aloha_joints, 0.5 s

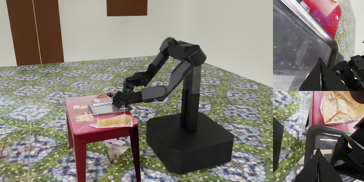R joints -32 16 39 -81 -4 54 36, 459 3 16, 31 59 -75, 92 0 38, 0. L joints 49 -3 -44 38 70 -40 -75, 501 -38 18, -22 -67 -71, -73 -37 58, 0. Camera 963 1701 792, -31 -89 -34, -94 33 0
[0.852, -0.046, -0.771, 0.658, 1.229, -0.690, -1.308, 0.00, -0.563, 0.284, 0.682, -1.418, -0.077, 0.934, 0.631, 0.00]

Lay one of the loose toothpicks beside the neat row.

[0.857, -0.047, -0.783, 0.650, 1.220, -0.689, -1.307, 0.00, -0.562, 0.282, 0.683, -1.414, -0.087, 0.940, 0.649, 0.00]
